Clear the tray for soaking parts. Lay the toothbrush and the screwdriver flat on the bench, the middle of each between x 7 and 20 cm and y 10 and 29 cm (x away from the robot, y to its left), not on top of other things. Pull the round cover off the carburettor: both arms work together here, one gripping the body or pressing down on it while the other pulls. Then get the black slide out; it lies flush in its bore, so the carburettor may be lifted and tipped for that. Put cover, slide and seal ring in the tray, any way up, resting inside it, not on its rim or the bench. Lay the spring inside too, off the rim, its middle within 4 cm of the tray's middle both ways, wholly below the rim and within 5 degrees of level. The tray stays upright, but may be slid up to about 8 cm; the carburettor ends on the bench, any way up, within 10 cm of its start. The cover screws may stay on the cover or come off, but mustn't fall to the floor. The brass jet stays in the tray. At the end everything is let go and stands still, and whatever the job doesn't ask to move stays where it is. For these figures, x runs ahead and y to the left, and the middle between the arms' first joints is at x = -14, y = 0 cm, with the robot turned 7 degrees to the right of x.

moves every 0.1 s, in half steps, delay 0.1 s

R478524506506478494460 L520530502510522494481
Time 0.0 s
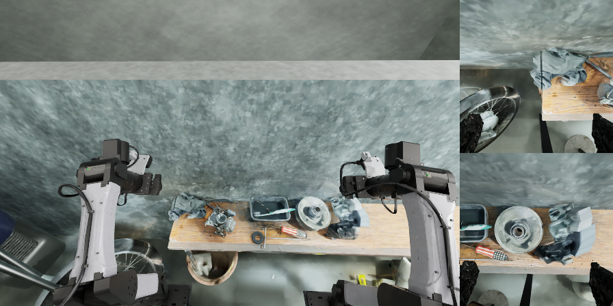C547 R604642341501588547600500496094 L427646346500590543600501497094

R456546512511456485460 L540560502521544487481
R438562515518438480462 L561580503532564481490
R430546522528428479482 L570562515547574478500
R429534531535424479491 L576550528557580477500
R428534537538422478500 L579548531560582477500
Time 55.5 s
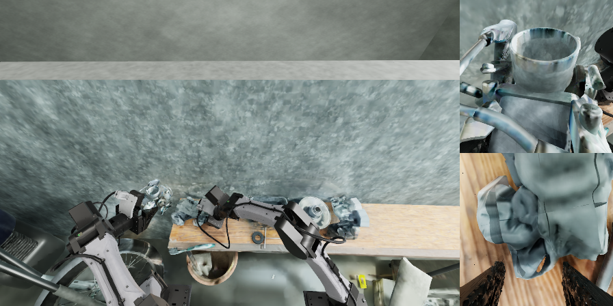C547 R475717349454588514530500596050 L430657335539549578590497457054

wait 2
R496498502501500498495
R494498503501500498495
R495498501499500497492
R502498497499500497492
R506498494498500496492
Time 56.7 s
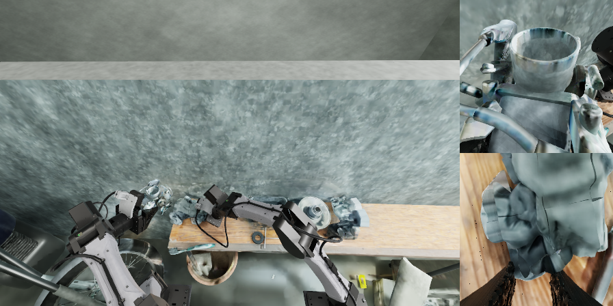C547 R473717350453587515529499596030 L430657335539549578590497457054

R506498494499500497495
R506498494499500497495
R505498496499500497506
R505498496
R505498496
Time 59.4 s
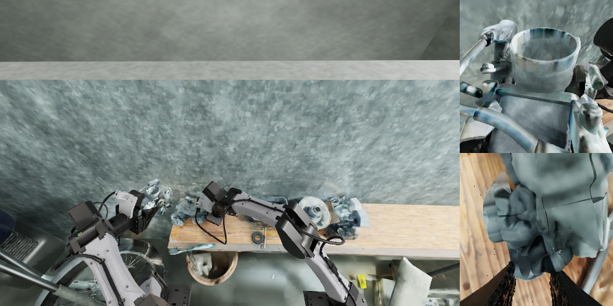C547 R473710350456589513527500596030 L430657335539549578590497457054

R469518530501494505500
R476532526498494503500
R478530527500494504500
R470522531500494507500
R469520530501496510500
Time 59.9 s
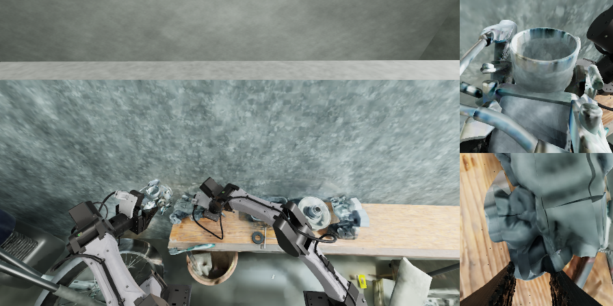C547 R471711353458590512524498597030 L430657335539549578590497457054

R470522529499496509500
R474526522499498509500
R476524518499498509500
R478522515499498509500
R478520515499498509500
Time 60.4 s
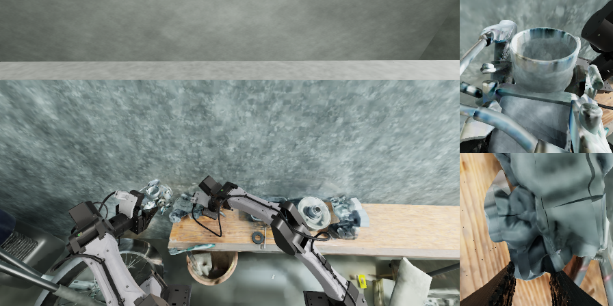C547 R470711354458590512524498597030 L430657335539549578590497457054

R478520515499498509500
R478520515499498509500
R479518516499498509500
R480506514501498510500
R481494512504500509500
R485486510505500507500
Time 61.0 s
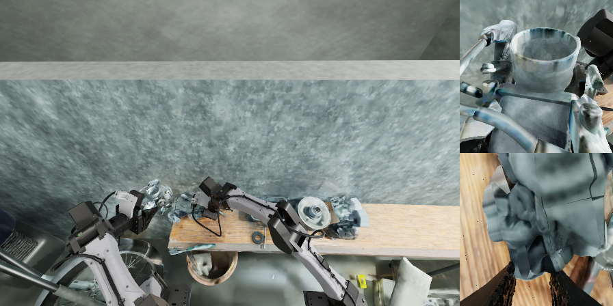C547 R469715355456589510523501597030 L430657335539549578590497457054

R489488507503500506500
R494492503
R497498501
hold
hold
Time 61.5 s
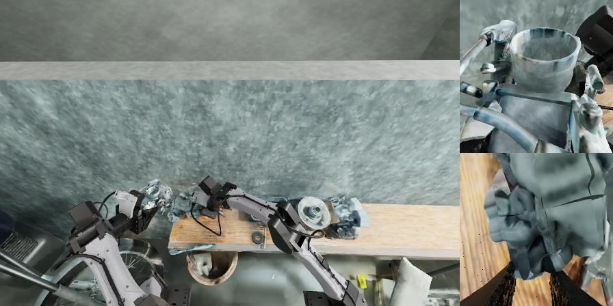C547 R468714356454588511523500597030 L430657335539549578590497457054

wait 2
R501506498
R503510499
R501512498
R504516498
R504518493499500497515
R506520490498500496515
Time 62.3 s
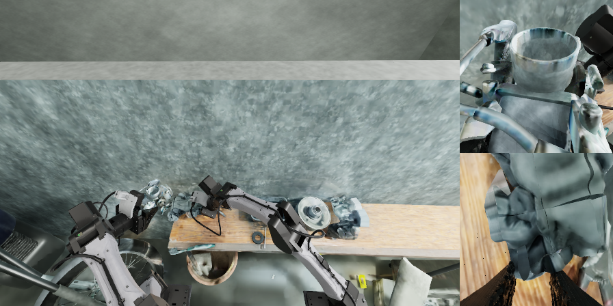C547 R467713357452587512523499597035 L430657335539549578590497457054

R507520488498500496510
R510522487497500494500
R510520487497500494500
R510518487497500494500
R515516486497500494500
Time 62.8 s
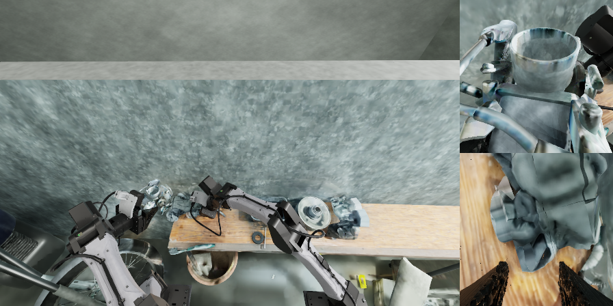C547 R466714357452587512523499597044 L430657335539549578590497457054

R522516485497500494500
R525508489
R520488493
R521490491
R527488490
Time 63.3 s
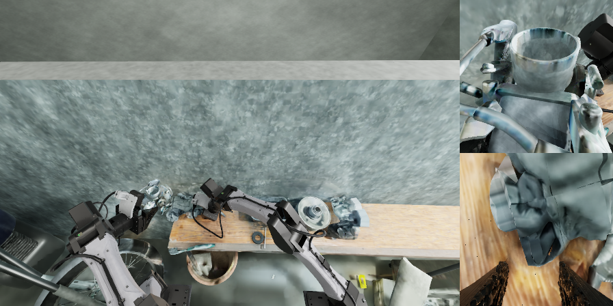C547 R468717356452587512522499597044 L430657335539549578590497457054

R532488488
R534488489497502494500
R530488492497502494500
R525488493499502495500
R525488493499500495500
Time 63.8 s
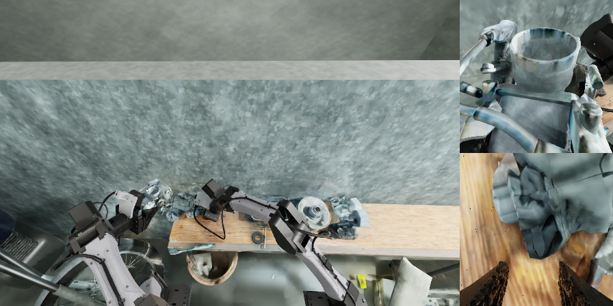C547 R469717355451587512522500597044 L430657335539549578590497457054

R525488493500500493500
R524488495498502492500
R521488496500502493500
R516488496
R513488498
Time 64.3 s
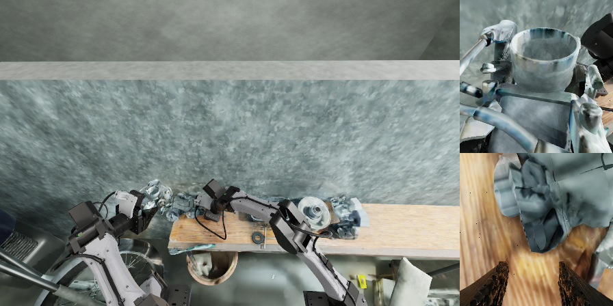C547 R472717354453588510523501597044 L430657335539549578590497457054

R505490503
R499488506
R494488506
R494488506
R493490505
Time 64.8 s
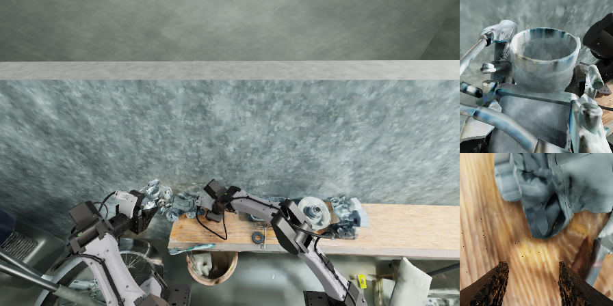C547 R473717354456589511523500597044 L430657335539549578590497457054

R493490505
R494494503
R494494503
R494494503
R494494503
R494494503
R494496503
R494494503
R494496503
R494496503
R494496503
R494496503
R496496502
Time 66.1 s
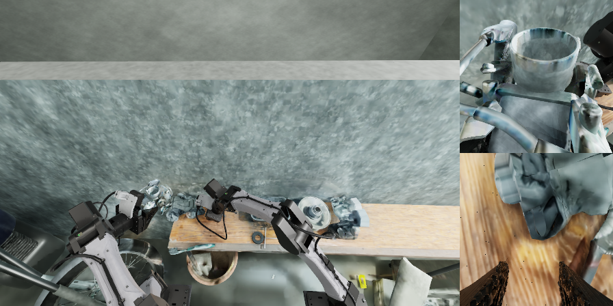C547 R473716354455589511523499597044 L430657335539549578590497457054

R496496502
R497498501
hold
R504470493501500503500
R508444486503500506500
R513432457504492509500
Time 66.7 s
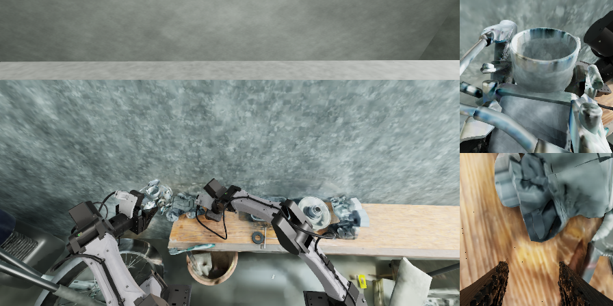C547 R472713354453587513523498597044 L430657335539549578590497457054

R521440427503484511500
R522470393501472510500
R514494367501460510500
R505506351500452512500
R502502347501448514500
